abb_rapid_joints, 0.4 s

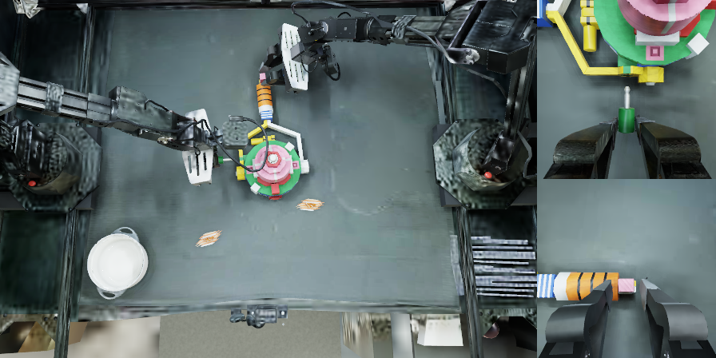R joints -34 25 15 47 29 103, 211 5 45, -5 57 -82, 99 10 1, 27. L joints 1 3 39 0 29 -5, 12 115 47, 0 -31 -95, -99 -10 3, 15. Camera -264 -1 990, 24 0 -97, -1 -100 0
T_ROB_R: MoveAbsJ [-33.6,24.6,14.9,47.3,28.8,103.4], vmax, fine, tool0;
T_ROB_R: g_MoveTo 27.2;
T_ROB_L: MoveAbsJ [1.1,3.4,39.2,0.2,29.5,-5.3], vmax, fine, tool0;
T_ROB_L: g_MoveTo 14.8;

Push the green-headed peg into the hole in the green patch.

T_ROB_R: MoveAbsJ [-33.7,24.1,15.1,46.8,29.2,103.8], vmax, fine, tool0;
T_ROB_R: g_MoveTo 29.1;
T_ROB_L: MoveAbsJ [1.3,3.8,39.3,-0.1,29.4,-5.2], vmax, fine, tool0;
T_ROB_L: g_MoveTo 0.0;
